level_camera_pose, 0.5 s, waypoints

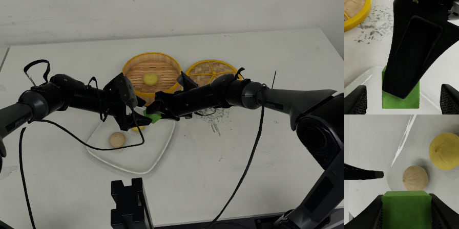R -48 578 433, -81 57 14, 59 79 15, 31. L -77 559 419, 76 62 21, 30 -4 -95, 60. Camera 721, 0 81 59, 100 0 0
R488645358419557514559579515031 L481640355576562521530496405060

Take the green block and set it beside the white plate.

R488645358419557514559579515000 L484644357576561521529496404060
